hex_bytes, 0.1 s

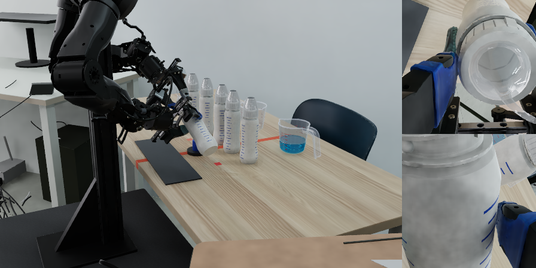R -23 373 1114, 69 30 66, 58 -76 -27, 47. L -55 330 1168, 63 62 -46, 54 -78 -31, 38. Camera 508, 0 34 94, 100 0 0

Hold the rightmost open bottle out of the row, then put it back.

7FB805801800800800B2C7F8800818800800800C71
